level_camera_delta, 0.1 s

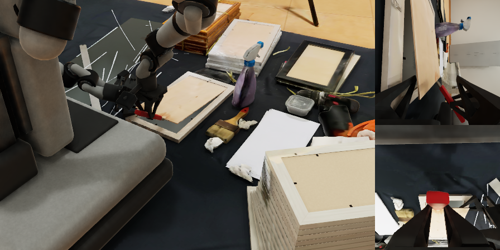R -118 722 1042, -1 100 -2, -83 0 56, 24. L -140 757 1168, 97 23 -5, 22 -97 -14, 88. Camera 830, 0 59 81, 100 0 0

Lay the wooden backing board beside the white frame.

R500500500500500500476 L502499502500500500501
